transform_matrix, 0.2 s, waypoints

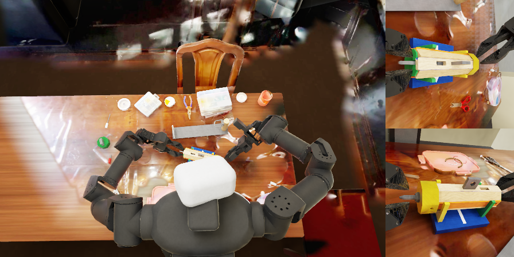R 287 -156 78, -44 66 -62, 69 -19 -69, 19. L 336 82 64, -23 -79 -57, -96 28 0, 19. Camera 28 25 1325, 33 0 -94, -2 -100 0
right matrix: 0.573 0.693 -0.437 0.287 0.731 -0.191 0.655 -0.156 0.371 -0.695 -0.616 0.078; gripper: 0.019
left matrix: -0.160 -0.959 -0.233 0.336 -0.548 0.282 -0.787 0.082 0.821 0.002 -0.571 0.064; gripper: 0.019

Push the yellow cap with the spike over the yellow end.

right matrix: 0.576 0.693 -0.434 0.294 0.731 -0.198 0.653 -0.168 0.366 -0.693 -0.620 0.086; gripper: 0.020
left gripper: 0.020
